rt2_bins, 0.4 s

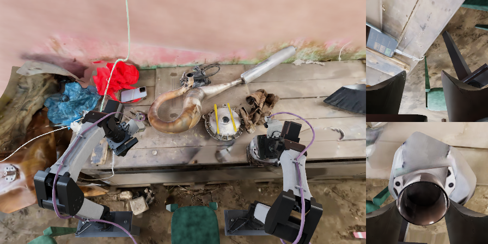R 266 -390 102, 50 4 -86, 10 -100 0, 61. L 276 244 150, 11 -16 -98, -82 -57 1, 60. Camera -88 -38 981, 51 1 -86, -1 -100 -2

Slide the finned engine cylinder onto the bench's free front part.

0 124 168 131 129 128 130 195 128 128 128 128 128 128 78
